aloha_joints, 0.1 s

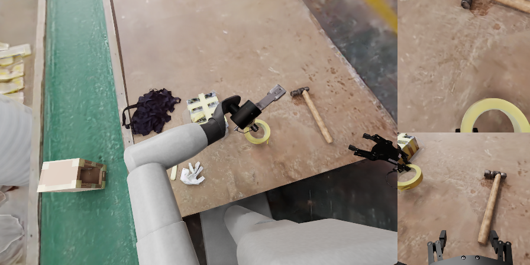R joints -63 29 55 -119 35 18 50, 259 -416 178, 75 34 -57, 41 -91 -1, 71. L joints -75 15 100 -80 -89 48 13, 443 -85 73, 21 -36 -91, -87 -49 -1, 20. Camera 186 164 778, 34 -1 -94, -17 -98 -5
[-1.304, 0.266, 1.742, -1.404, -1.549, 0.845, 0.222, 0.29, -1.099, 0.514, 0.957, -2.075, 0.608, 0.312, 0.866, 1.00]

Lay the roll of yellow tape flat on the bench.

[-1.288, 0.256, 1.758, -1.381, -1.529, 0.826, 0.205, 0.00, -1.099, 0.514, 0.957, -2.075, 0.608, 0.312, 0.866, 1.00]
